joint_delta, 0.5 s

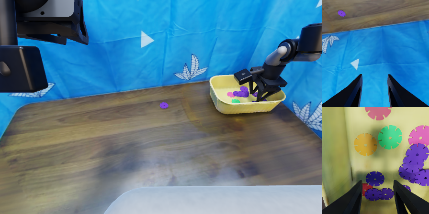R joints -87 56 -91 -85 12 9 -65, 493 -292 46, 0 0 -100, 99 13 0, 42. L joints -109 103 -64 -136 -20 -55 -57, 321 196 325, 60 0 -80, 0 100 0, 33. Torso joints 431. Base. Camera 65 59 429, 70 -1 -72, -1 -100 0

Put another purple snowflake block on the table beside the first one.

R515503500516496493507501 L500500500500500500500501 B500500500
